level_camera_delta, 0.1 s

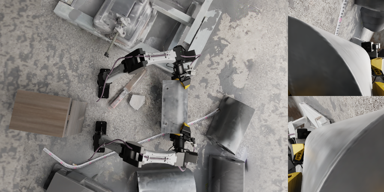R 219 1061 -77, 18 41 89, -43 85 -31, 70. L 231 1058 166, 25 46 -86, 40 -85 -34, 64. Camera 1188, 0 100 10, 100 0 0

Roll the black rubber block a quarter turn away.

R512483513501490492490 L459471487498498499489
